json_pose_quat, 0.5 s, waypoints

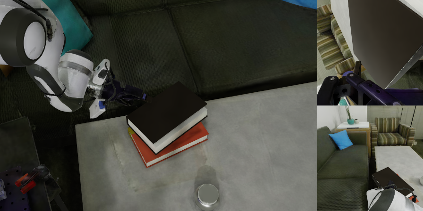R 538 331 106, 78 -44 -44, -22 47 -85, 89. Camera 315 -312 1093, 21 52 -83, 92 -38 0
{"arm": {"position": [0.538, 0.331, 0.106], "rotation": [0.331, -0.310, 0.791, -0.410], "gripper": 0.089}}

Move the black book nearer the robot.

{"arm": {"position": [0.539, 0.325, 0.072], "rotation": [0.339, -0.297, 0.797, -0.402]}}
